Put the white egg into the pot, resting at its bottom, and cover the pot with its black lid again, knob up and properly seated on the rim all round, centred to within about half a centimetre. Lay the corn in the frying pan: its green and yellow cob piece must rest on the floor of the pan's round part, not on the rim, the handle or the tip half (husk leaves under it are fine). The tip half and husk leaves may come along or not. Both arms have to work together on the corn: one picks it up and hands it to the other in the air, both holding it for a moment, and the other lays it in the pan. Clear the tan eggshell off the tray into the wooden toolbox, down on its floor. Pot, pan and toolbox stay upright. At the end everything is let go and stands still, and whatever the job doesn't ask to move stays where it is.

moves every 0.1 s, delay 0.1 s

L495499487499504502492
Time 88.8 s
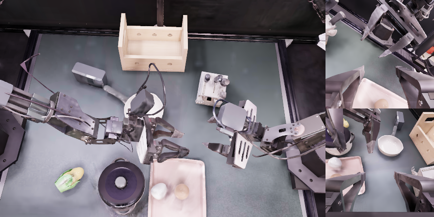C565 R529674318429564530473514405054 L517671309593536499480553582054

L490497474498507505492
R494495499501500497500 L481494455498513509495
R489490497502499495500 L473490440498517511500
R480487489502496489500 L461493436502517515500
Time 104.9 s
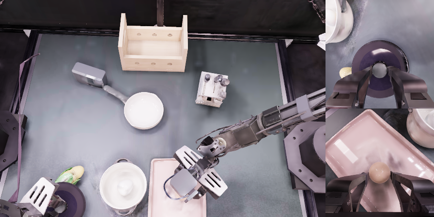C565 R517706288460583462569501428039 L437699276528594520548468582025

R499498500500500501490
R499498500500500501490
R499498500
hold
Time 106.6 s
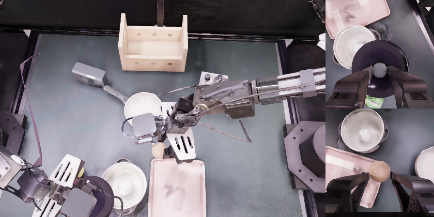C565 R502683312461591487519494402039 L460681278537593497534490593025

R474494582506540494490 L551493528491491496490
R477495584506541495490 L540502523494493498490
R482496585506541497490 L523509512497496501490
R486497586507541499490 L512513505499498502490
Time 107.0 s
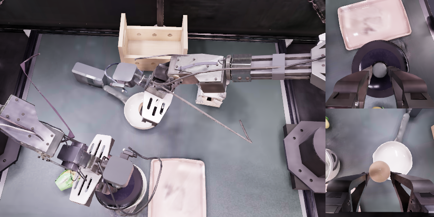C565 R493680338467594510468499405038 L475682288538592493524498597025

R492497587508542501490 L506509499500500501490
R496498587509542501490 L504505498500501501490
R502500587510542503490 L504500498
R505501586511542504490 L505496498
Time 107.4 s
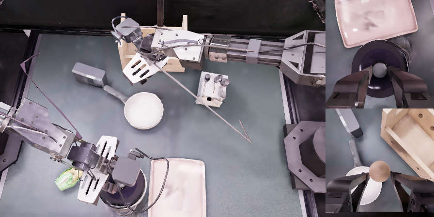C565 R489680366479592531425505435038 L475688289534594493524498597025

R510507584511541506490 L506493498
R513511582512540506490 L506493498
R513520568511532505490 L506493498
R512528555510524504490 L506493498
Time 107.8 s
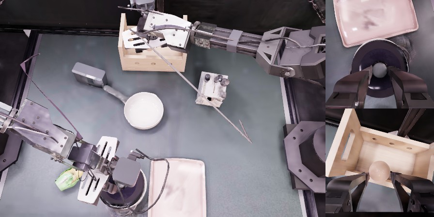C565 R491685392494587549402504480038 L475688289534594493524498597025

R509533532507513502490 L505494499
R505534516504505500490 L503495499
R504528507 L502497500
R504525504 L502497500
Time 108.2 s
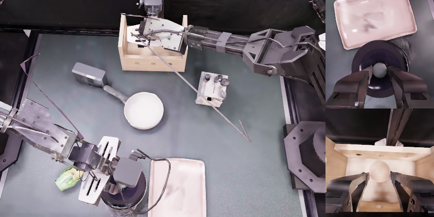C565 R493696402500584554400502497038 L476687288535593493524498597025

R503515505502500500490 L501498500
R501509505
R502505505
R503502505
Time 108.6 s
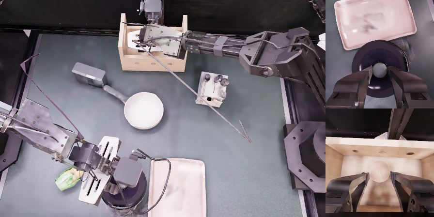C565 R493701402499584555400502497038 L476687288535593493524499597025

R503500505
R503500505
R503500505
R503500504
R502500503
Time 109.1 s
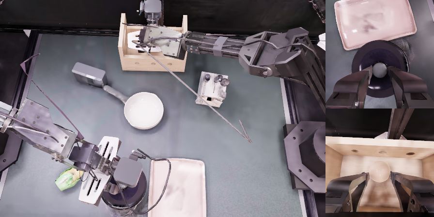C565 R493702402499583555400502497038 L476687288535593493524499597025

R502501502
R502501502
hold
hold
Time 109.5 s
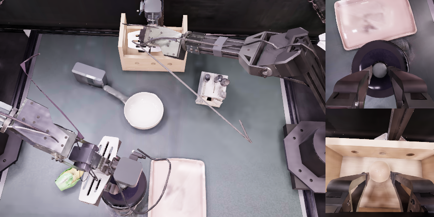C565 R493702403500583556400502497038 L476687288535593493524499597025

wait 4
R500499500500500501516 L499505501501500501490
R499497500500500501516 L498510501501500502490
R499497500500500501511 L498510500
R499497500 L497511500501500503490
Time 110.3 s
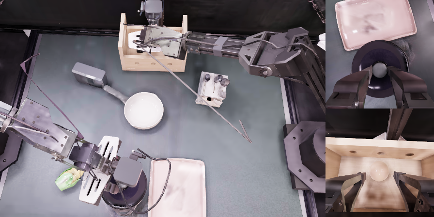C565 R493702403500583555400502497052 L477687288536593493524498597025

R498484500 L497510501501500503490
R497471501 L497509500
R494455493499497502500 L497508500
R490441486498494503500 L497507500
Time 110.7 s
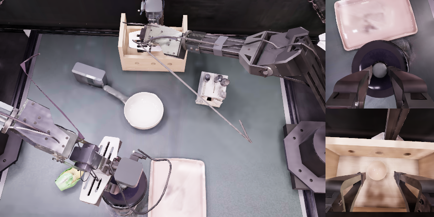C565 R494700402502584554400504497053 L477687288535593493525498597025

R487444462491484502500 L497507500
R485452439485476501500 L498506500
R484459423482471502500 L498504500
R484465416481468504500 L498503500
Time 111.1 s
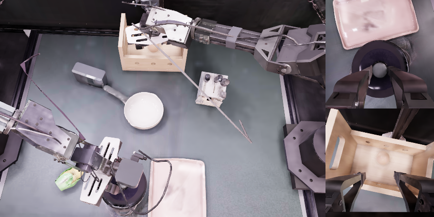C565 R492685390492590543403503476053 L476689289534594494524498597025

R487465416482468506500 L499502500
R490465418482468507500 L499502500
R493464418484468509500 L499501500
R495463418484468511500
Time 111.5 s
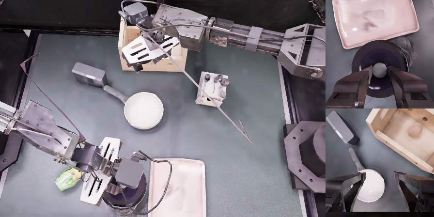C565 R489674363476596516420490440053 L476689289534594494525498597025

R497461417485468513500
R500460419486468515500
R503459422487470516500
R505458425487472517500
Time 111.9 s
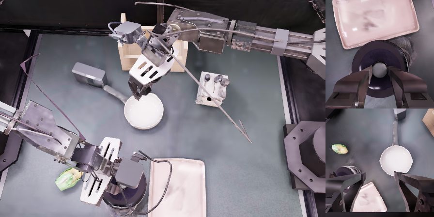C565 R490662336461591488452469418053 L476689289534594494525498597025

R504464440490478515500
R503471454492483513500
R501482473495490508500
R499490486497496504500
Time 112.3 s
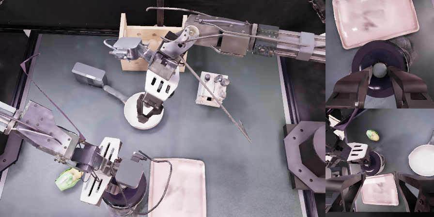C565 R492652319453583469480456413053 L476689289534594494525498597025

R499496492498498502500
R499496493498498502500
R499495493
R499496494
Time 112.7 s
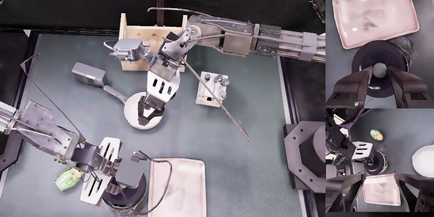C565 R492651317453581467482454413053 L476689289534594494525498597025

R499497495
R499498497
R500499497
hold
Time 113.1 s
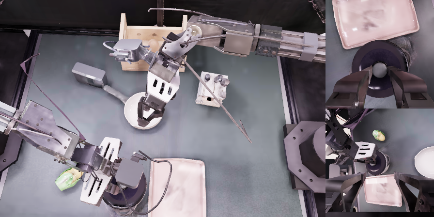C565 R491650316452580465484453413053 L476689289534594494525498597025

hold
hold
hold
L500500500500499500529
L500499499500500500529
